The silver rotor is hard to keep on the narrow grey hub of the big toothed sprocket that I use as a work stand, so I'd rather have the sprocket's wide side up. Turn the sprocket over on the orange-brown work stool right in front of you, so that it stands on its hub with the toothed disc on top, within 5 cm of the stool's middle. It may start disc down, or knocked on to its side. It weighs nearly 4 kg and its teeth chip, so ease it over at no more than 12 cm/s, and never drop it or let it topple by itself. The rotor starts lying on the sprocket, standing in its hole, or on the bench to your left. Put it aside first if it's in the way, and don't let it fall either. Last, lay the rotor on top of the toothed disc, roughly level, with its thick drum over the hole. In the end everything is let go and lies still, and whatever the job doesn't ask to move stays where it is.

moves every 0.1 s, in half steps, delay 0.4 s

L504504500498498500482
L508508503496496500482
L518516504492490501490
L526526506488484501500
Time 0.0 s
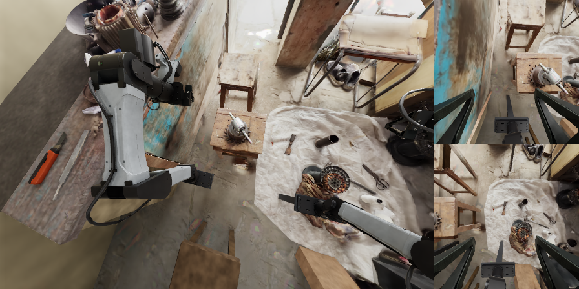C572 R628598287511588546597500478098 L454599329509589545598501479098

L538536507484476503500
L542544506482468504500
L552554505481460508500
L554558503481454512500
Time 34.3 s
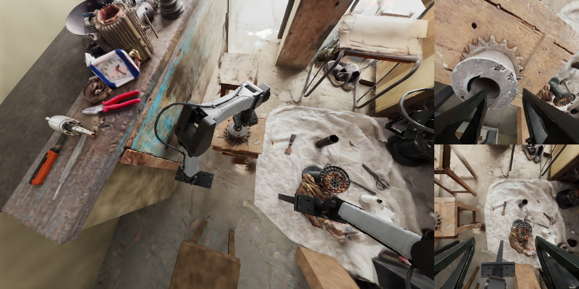C572 R628598287511588546597500478098 L520657321497600497597504522058

L503524506
L504524504
L504518504
L502514504
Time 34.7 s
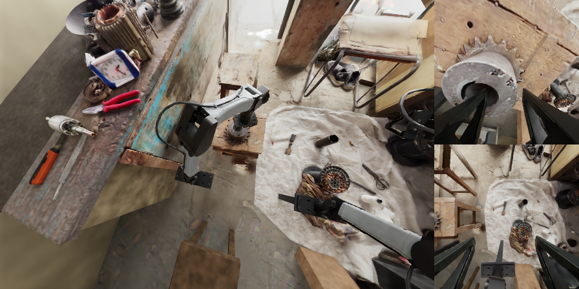C572 R628598287511588546597500478098 L520660321498600497598503522058

L502512504502500498460
L502510504502500500460
L502508504500500498461
L502508498498498500467
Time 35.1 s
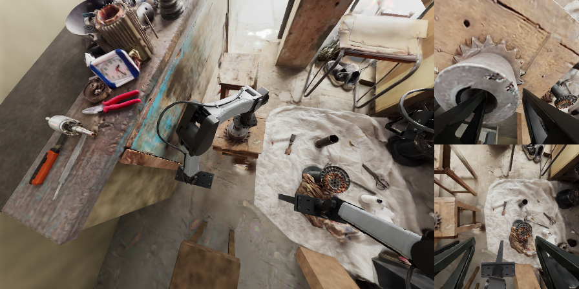C572 R628598287511588546597500478098 L520661322498600498598503522058

L502508498498498500467
L502508498498498500467
L502508498
L502508498
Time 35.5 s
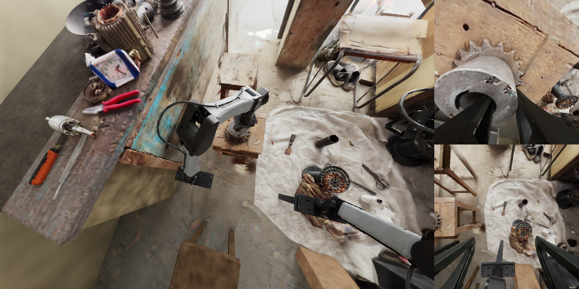C572 R628598287511588546597500478098 L520661322498600499598502520034

L502508498
L502508498
L500508500
L500508500
L500508500
L500508500
L500508500
L500508500
L500508500
L500508500
L500508500
L500504500501498490490
L498500500504498480490
L498496498507498468490
L496492498505500462490
R492502501500500504482 L492488495503500466490
R484506505499498506482 L489486493500500472490
R465512509499496514490 L483480492500502476490
R449520514498494522500 L479476492500502478490
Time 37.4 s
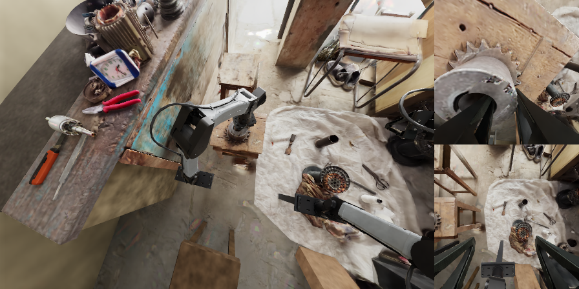C572 R628598287511588546597500478098 L521661323510599504597490521034

R430530518497492532500 L473470490500502476490
R416538521495492538500 L469466489502502476490
R430530518495494534500 L469466489502502480490
R428530522497494534500 L467468491502500480490
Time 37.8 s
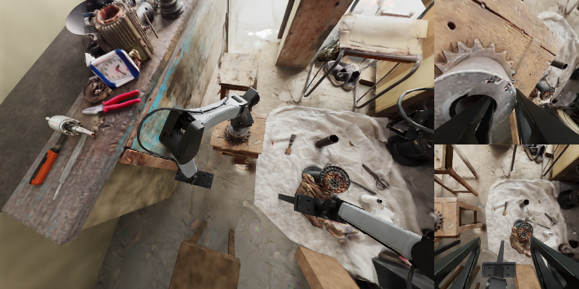C572 R625599289507588547598503480081 L521660323524597506595476521034

R425530526497496536500 L467466491502500478490
R420532525497494538500 L465464491502500476490
R415530529497494540500 L465464491502500474490
R415530531497494540500 L463464491502500472490
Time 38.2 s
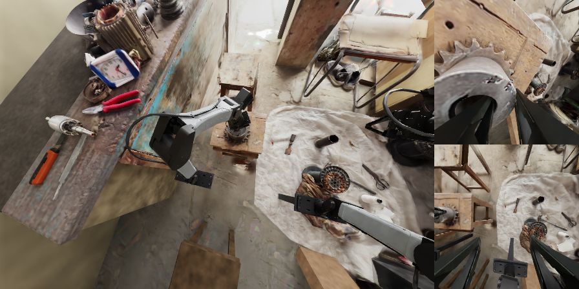C572 R614603291492589545597517484081 L520658322533594508592466520034

R417530531497494538500 L462464493502498474490
R417530531499494540500 L460466493502498474490
R415528531498494542500 L460468493502498474490
R417524531499494540500 L460468493502498476490
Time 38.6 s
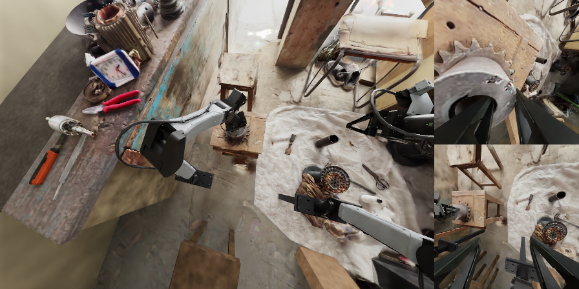C572 R603608293477588543594531487081 L518655321543590510588456518034

R413524533499492540500 L459470492502496476490
R411524532498492542500 L457472492502496476490
R417524531499492540500 L459472492504496478490
R415522533498492542500 L457474490502496478490
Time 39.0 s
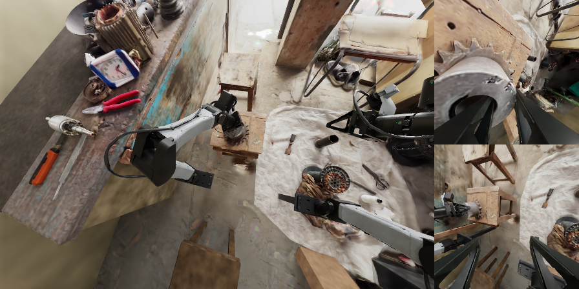C572 R589614297459582539587548490081 L514651320556582511580443515034

R411520534500492542500 L457476490504496478490
R415518531501492540500 L457478492502494478490
R413518531500492542500 L457480492502494478490
R413516535500492542500 L455480492502494478490
